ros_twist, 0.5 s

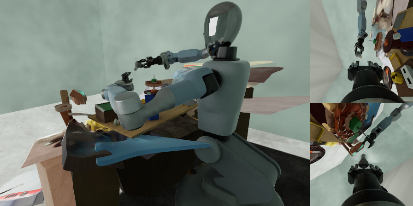R 623 3 957, 30 95 -11, -65 28 70, 49. L 567 125 890, 49 -85 19, -2 -22 -97, 43. Camera -327 901 1052, 63 -72 -29, -75 -66 -1

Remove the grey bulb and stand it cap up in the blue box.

right_twist: {linear: {x: 0.001, y: -0.050, z: 0.026}, angular: {x: 0.29, y: 0.13, z: 0.02}}
right_gripper: {position: 0.005}
left_twist: {linear: {x: 0.023, y: -0.086, z: 0.062}, angular: {x: -0.19, y: 0.09, z: -0.19}}
left_gripper: {position: 0.043}
